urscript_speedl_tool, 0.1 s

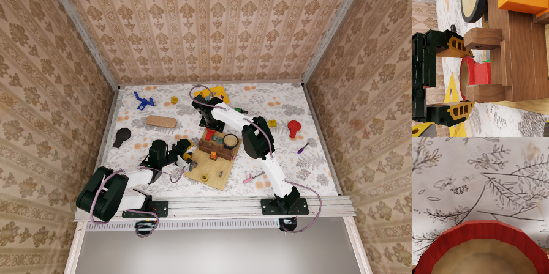R 13 911 574, 8 97 25, 94 1 -34, 68. L -93 860 418, 77 37 52, -18 91 -38, 57. Camera 958, -2 87 49, 100 3 0

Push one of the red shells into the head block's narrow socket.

speedl(in_tool([-0.024, 0.001, 0.005, 0.00, 0.00, 0.00]), a=5) # right
rq_move(180) # right
speedl(in_tool([-0.002, -0.005, 0.001, 0.00, 0.00, 0.00]), a=5) # left
rq_move(95) # left
